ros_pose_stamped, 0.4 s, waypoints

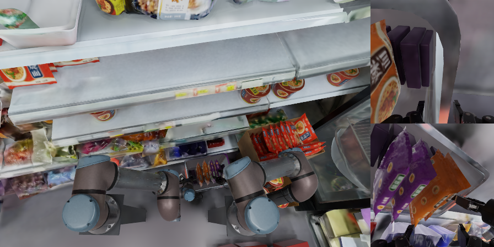R 295 -293 344, 36 68 -64, -73 63 25, 65. L 303 -76 189, 58 3 -81, -20 97 -10, 44. Camera -11 -29 1934, 41 -1 -91, 1 -100 2
right_pose: {position: {x: 0.2947, y: -0.2933, z: 0.3441}, orientation: {x: -0.331, y: 0.844, z: 0.274, w: 0.321}}
right_gripper: {position: 0.0648}
left_pose: {position: {x: 0.3030, y: -0.0759, z: 0.1894}, orientation: {x: -0.111, y: 0.946, z: -0.017, w: 0.306}}
left_gripper: {position: 0.0437}

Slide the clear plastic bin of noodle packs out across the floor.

right_pose: {position: {x: 0.2946, y: -0.2931, z: 0.3441}, orientation: {x: -0.331, y: 0.844, z: 0.274, w: 0.322}}
left_pose: {position: {x: 0.3041, y: -0.0758, z: 0.1847}, orientation: {x: -0.111, y: 0.946, z: -0.017, w: 0.306}}
left_gripper: {position: 0.0398}
